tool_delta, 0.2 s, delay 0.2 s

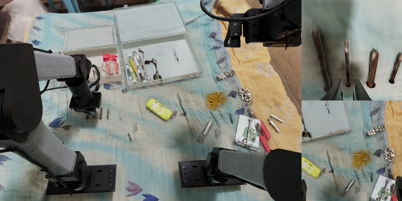R 244 283 324, -1 88 47, 100 0 2, 98. L -223 600 273, 0 99 -11, 100 1 4, 15. Camera 629, 2 88 48, 100 -2 0

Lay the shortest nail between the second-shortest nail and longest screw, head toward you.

R500500500 L486513457504503533501
